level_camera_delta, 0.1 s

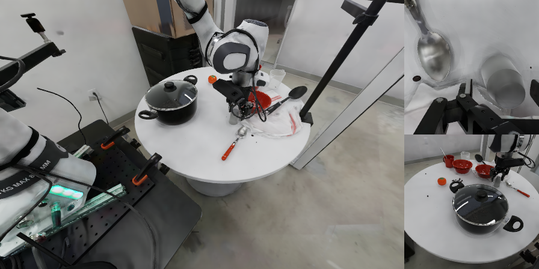R 140 434 485, -2 100 -2, -53 0 85, 72. Camera 472, -3 76 65, 100 4 0

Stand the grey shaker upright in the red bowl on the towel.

R492495498501500498500
